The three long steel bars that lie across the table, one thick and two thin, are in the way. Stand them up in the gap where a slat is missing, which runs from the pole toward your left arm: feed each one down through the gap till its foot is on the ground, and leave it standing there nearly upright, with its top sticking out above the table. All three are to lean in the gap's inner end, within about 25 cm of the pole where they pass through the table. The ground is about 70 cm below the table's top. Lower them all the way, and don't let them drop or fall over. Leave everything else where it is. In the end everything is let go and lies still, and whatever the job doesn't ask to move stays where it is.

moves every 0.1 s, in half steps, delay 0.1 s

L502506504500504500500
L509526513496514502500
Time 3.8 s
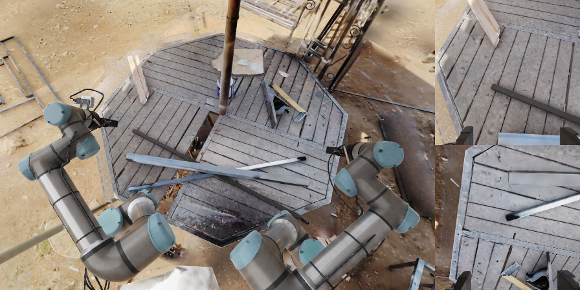C560 R624724367506587548401499513087 L375724401504588548599501489088

L522556526492532507500
L541594541489552511500
L562632551483574515500
L589670555481594520500
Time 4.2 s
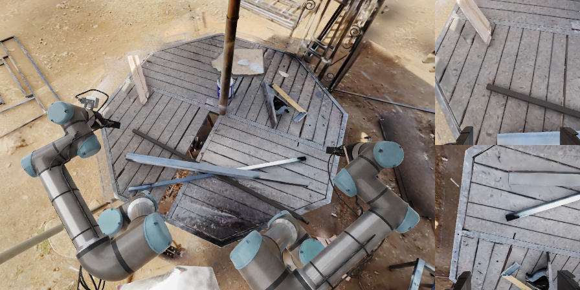C560 R624724367506587548401499513087 L377730404508589545597503478088

L614702549480610522500
L639728537480624524500
L614680523483598517500
L629690504483604517500
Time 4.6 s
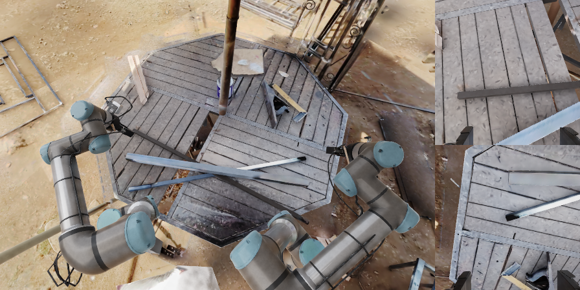C560 R624724367506587548401499513087 L390752411516593532579507439088

L637698483483608517500
L651714462483618517500
L622672464487594513500
L622670446489594511500
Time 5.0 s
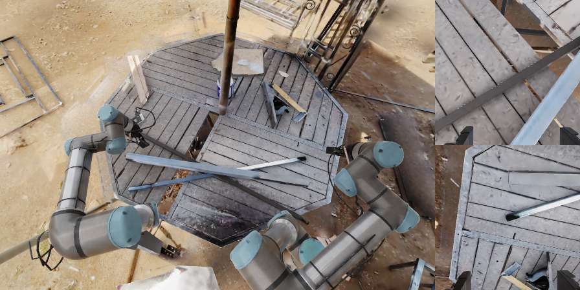C560 R624724367506587548401499513087 L406776410520596517544506410088

L615660435489590509500
L610654425489588509500
L596638426489580507500
L573606438492562505500
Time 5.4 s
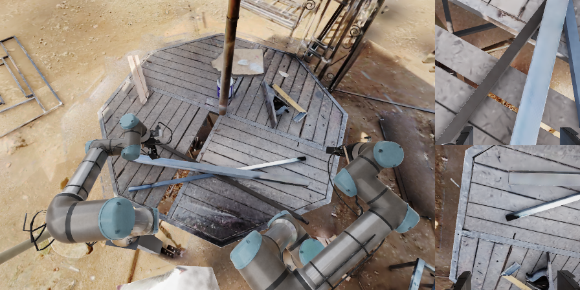C560 R624724367506587548401499513087 L420796403520598504507503400088

L547570456494542502500
L526540474496524502500
L513520485498514502500
L508510493500506500500
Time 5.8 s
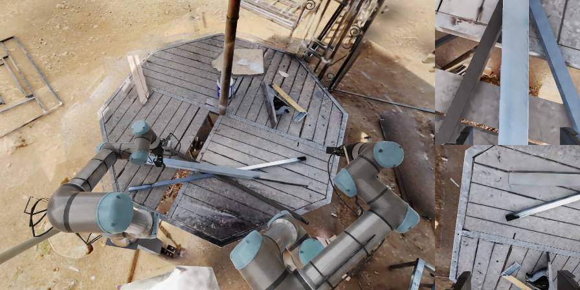C560 R624724367506587548401499513087 L427806397519598497486500401088

L504506496
hold
hold
hold
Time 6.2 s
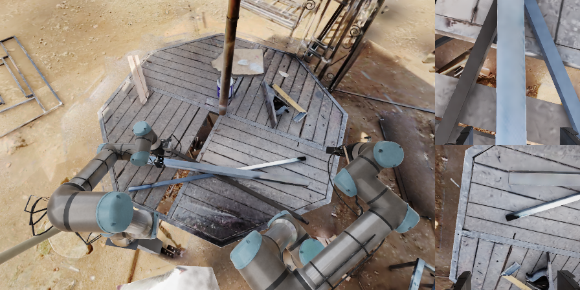C560 R624724367506587548401499513087 L427807396519598497484500401088

hold
hold
hold
L498508502500500500473
L498516504500500500473
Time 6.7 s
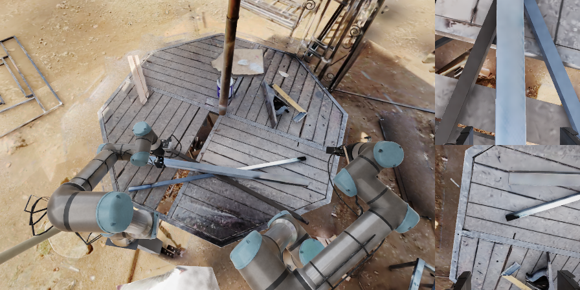C560 R624724367506587548401499513087 L428807396519598497484500401088

L498524504500500502473
L498528504
L498528502500500502484
L498526502
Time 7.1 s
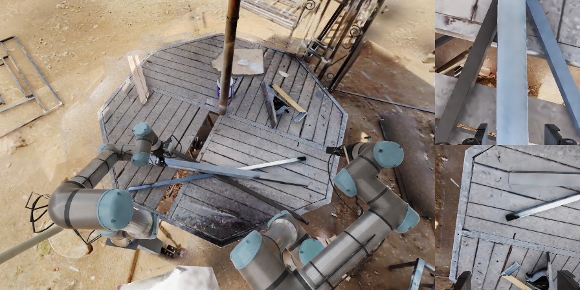C560 R624724367506587548401499513087 L427809397519598497484500401061

L500524502
L500522502
L500520502
L500520502
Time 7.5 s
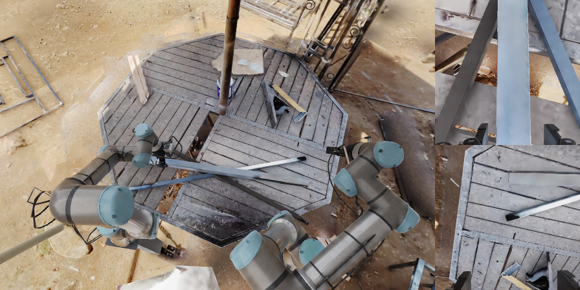C560 R624724367506587548401499513087 L427812397518598497484500401061

L498518500
L498516500
L498514500
L498512500
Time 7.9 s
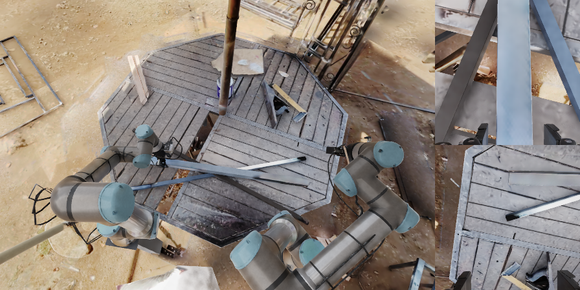C560 R624724367506587548401499513087 L427814397518598497484500401061

L498512502
L498510502
L498510502
L498510500
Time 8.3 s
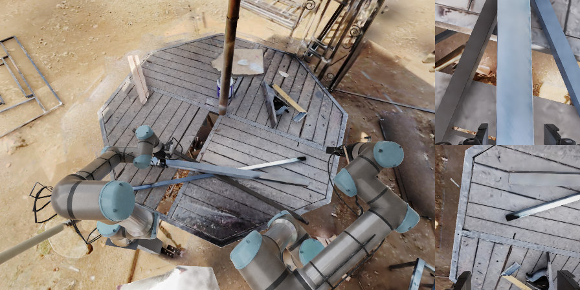C560 R624724367506587548401499513087 L427815397518598497484500401061

L500510500
L500508500
L500508500
L498508500
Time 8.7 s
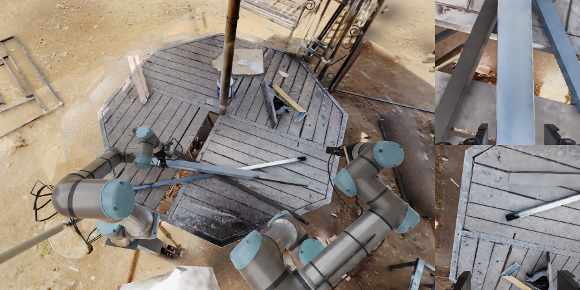C560 R624724367506587548401499513087 L427817397518598497484500401061

L498508500
L498510500
L498508502
L498506502
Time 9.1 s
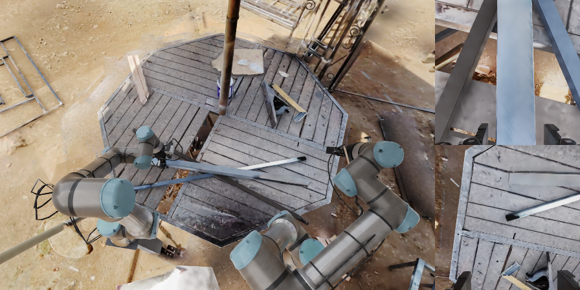C560 R624724367506587548401499513087 L427817397518598497484500401061

L498504502
hold
hold
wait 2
L500500500500500500460
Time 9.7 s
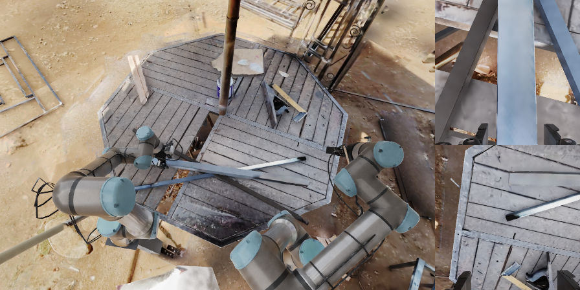C560 R624724367506587548401499513087 L427818398518598497484500401061

L500500500500500500460
L500500500500500498460
hold
L502500500500500500460
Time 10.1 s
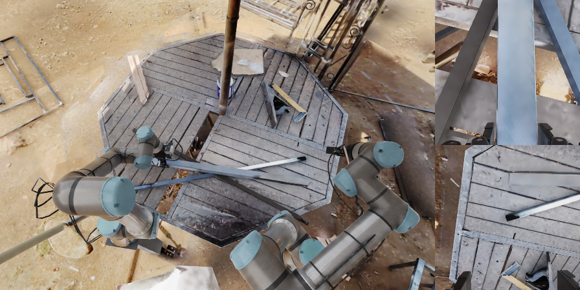C560 R624724367506587548401499513087 L427818398518598497484500401044

L502500498500500500462
L502500498500500500462
L502500498500500500462
hold
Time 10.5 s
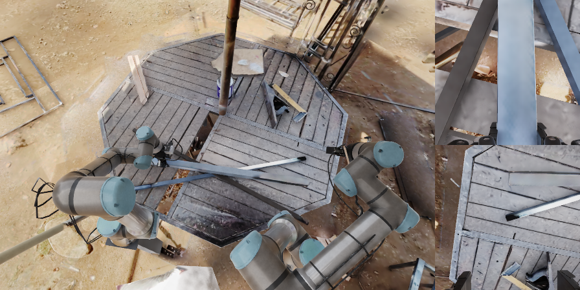C560 R624724367506587548401499513087 L427818397519598497484500401039

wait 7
L501488514506504498490
L510452549524510494490
L520396597551520490490
L532318648585532487490
L528334630575528490490
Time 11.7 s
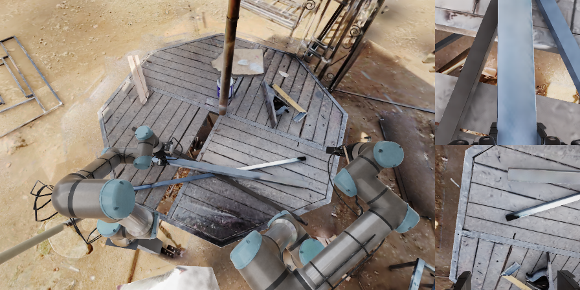C560 R624724367506587548401499513087 L429814402521598505480509402039

L535268644598538492490
L526314604576528496490
L535242610600538498490
L526294578578530500490
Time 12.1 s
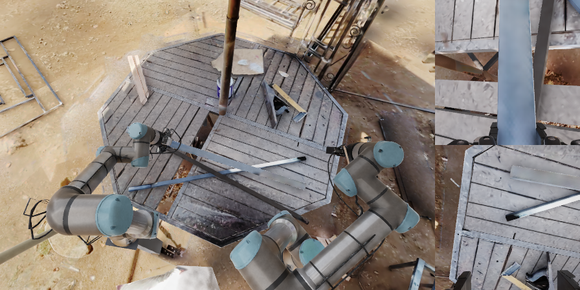C560 R624724367506587548401499513087 L432791418527590535468543415038

L534216574603538506490
L526276548581528506490
L533208532603536512490
L523272516579526510490
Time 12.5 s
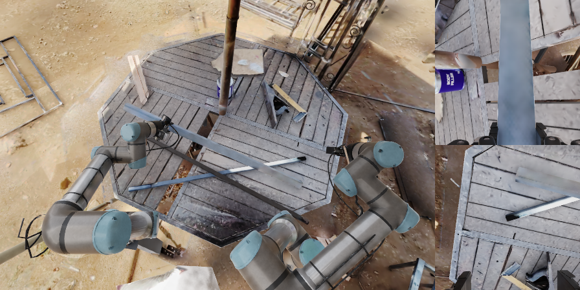C560 R624724367506587548401499513087 L436762427534572561457569442038

L529222492598532516490
L521288486573522512490
L525260464584524517490
L524266448584522519490
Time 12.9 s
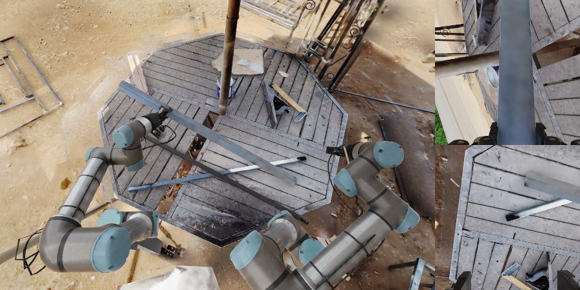C560 R624724367506587548401499513087 L440733427539549578448582475038

L522296446574518518490
L515350457553514514490
L508404471535508509490
L503446484518504505490
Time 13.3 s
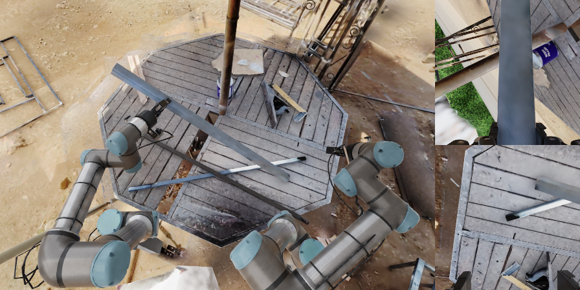C560 R624724367506587548401499513087 L442710422543527586442581504038

L501470492510502503490
L500482496506500502490
L500486498
L498490500
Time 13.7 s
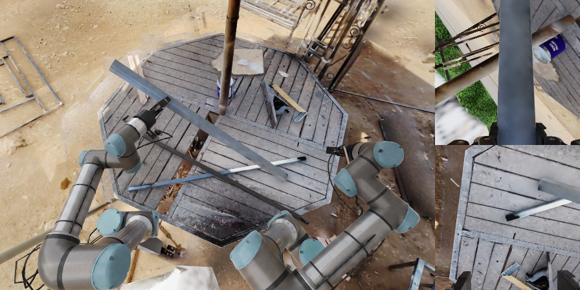C560 R624724367506587548401499513087 L443706420544523587440580509038

L498494500
hold
hold
hold
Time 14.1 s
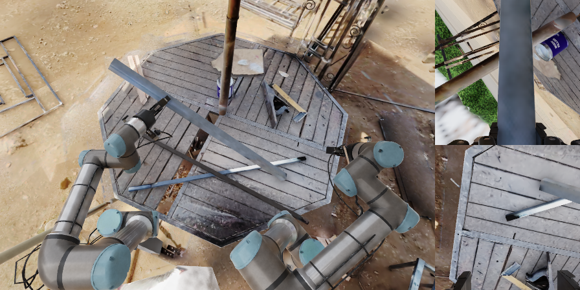C560 R624724367506587548401499513087 L443704420544522587440579510038

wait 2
L504498504
L513486509500504502490
L527468518502506506490
L546444526503512510490
L567420537505516516490
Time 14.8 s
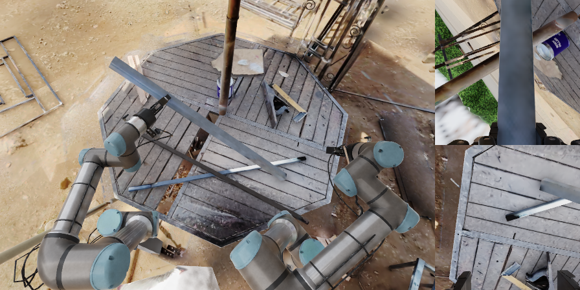C560 R624724367506587548401499513087 L444702421544522587440579511038

L590398545508520519490
L614378549510524523490
L638364549512528527490
L662352547514532531490
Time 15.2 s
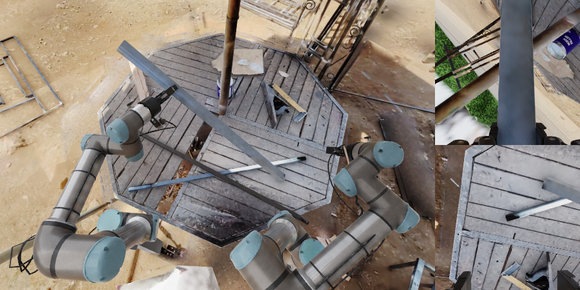C560 R624724367506587548401499513087 L454691426549523584435574518038

L684344540517534533490
L705340528519536535490
L662378517516528527490
L675380504516530527490
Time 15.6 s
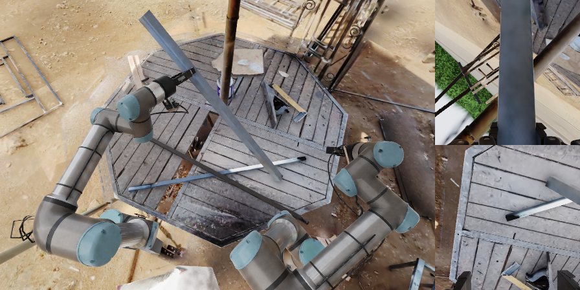C560 R624724367506587548401499513087 L474672431557525578430564532038

L688380489518532527490
L713374473522536530490
L733370453525538532490
L683402457520530524490
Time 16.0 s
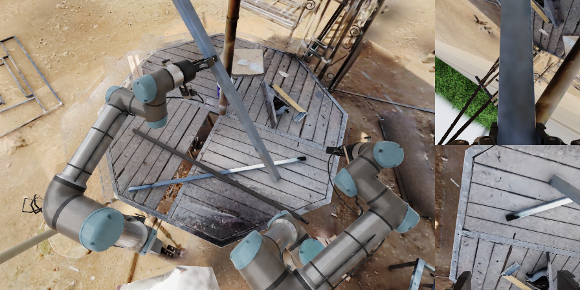C560 R624724367506587548401499513087 L496657431564526572428552545038

L686408441520530524490
L687416425522530524490
L697416406524532526490
L700420390524534526490
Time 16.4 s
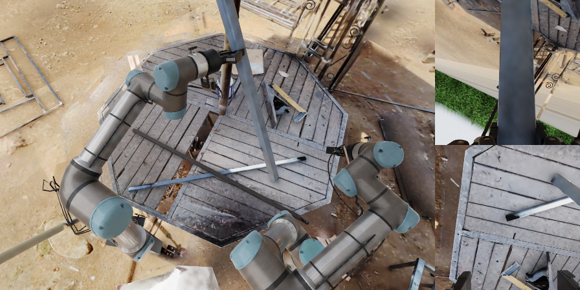C560 R624724367506587548401499513087 L520645425570527566430540559038

L689428379524534524490
L673438376524532522490
L651450380522528518490
L626460390519524517490
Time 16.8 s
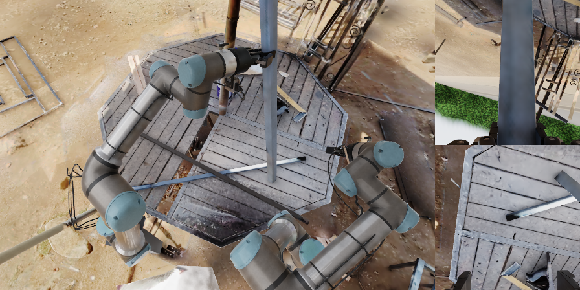C560 R624724367506587548401499513087 L543636411576528558435527572038

L597470408515520513490
L569480430511514509490
L545488454506508506490
L526494474504506504490
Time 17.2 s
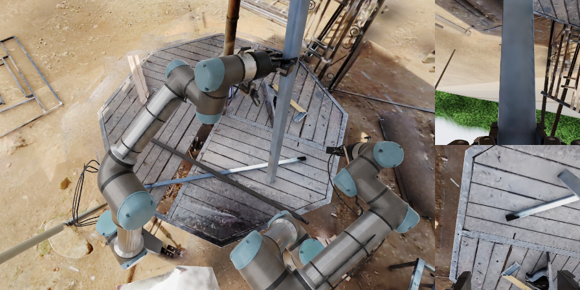C560 R624724367506587548401499513087 L556632400579529553441518578038

L513498487
L508500493
L504500496
L504500498
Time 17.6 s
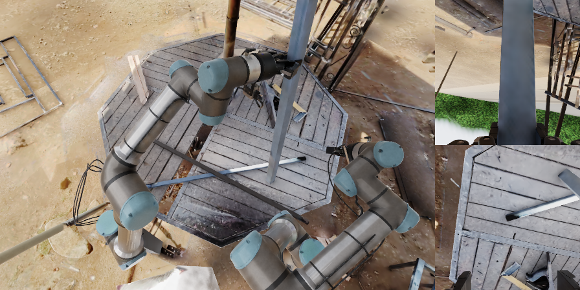C560 R624724367506587548401499513087 L558631398580529553442516580038

hold
hold
hold
hold
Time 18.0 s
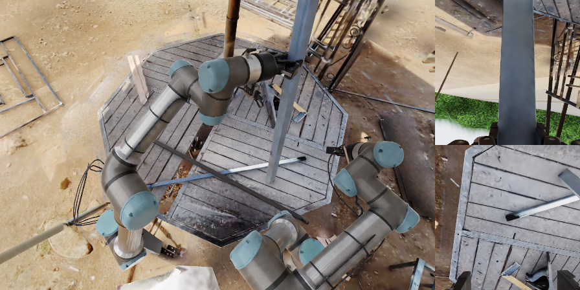C560 R624724367506587548401499513087 L558631397580529552442516580038

hold
L498496494500502500490
L490486479504512504490
L480472453509528509490
L466452424513544513490
L450432396517558513490
L438420375521566510490
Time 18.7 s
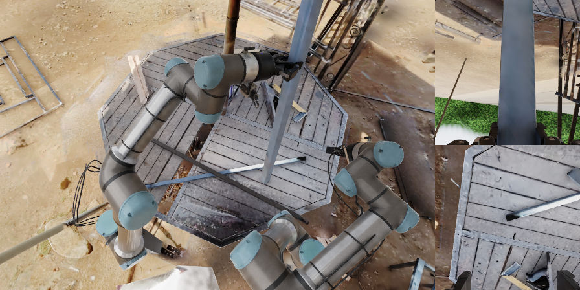C560 R624724367506587548401499513087 L557629393584531545450512586038

L431416365521568508490
L432420371520562504490
L441434394516548501490
L458454427510532499490
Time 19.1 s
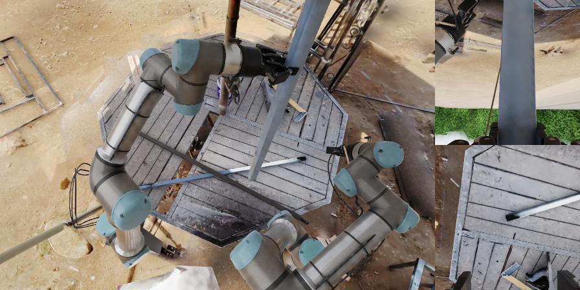C560 R624724367506587548401499513087 L550620378592532523475503597038

L472472456506518500490
L484484477504510500490
L491490489
L494494494
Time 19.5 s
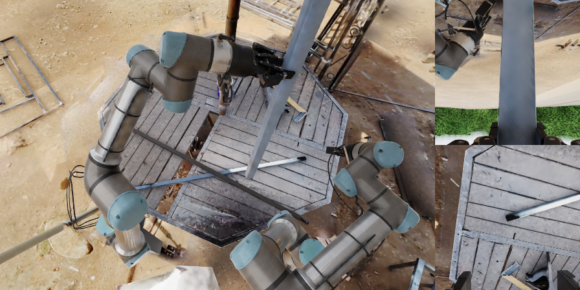C560 R624724367506587548401499513087 L546616371594531514485500599038

L496494496
L496496498
L498498498
hold
